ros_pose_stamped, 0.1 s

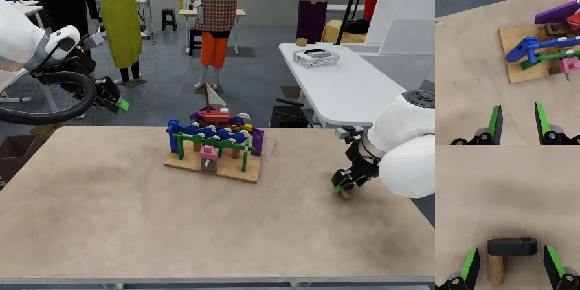R 424 -408 24, 27 -1 -96, 22 -97 7, 75. L 512 255 235, 32 -55 -78, -38 -82 43, 41. Camera -75 5 557, 79 -3 -61, -2 -100 2
right_pose: {position: {x: 0.4241, y: -0.4077, z: 0.0244}, orientation: {x: 0.984, y: 0.117, z: 0.134, w: 0.021}}
right_gripper: {position: 0.0750}
left_pose: {position: {x: 0.5118, y: 0.2549, z: 0.2349}, orientation: {x: 0.931, y: -0.145, z: 0.210, w: 0.261}}
left_gripper: {position: 0.0406}

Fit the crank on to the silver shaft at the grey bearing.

right_pose: {position: {x: 0.4271, y: -0.4087, z: 0.0185}, orientation: {x: 0.984, y: 0.117, z: 0.133, w: 0.021}}
left_pose: {position: {x: 0.5118, y: 0.2550, z: 0.2350}, orientation: {x: 0.931, y: -0.145, z: 0.210, w: 0.261}}
left_gripper: {position: 0.0402}
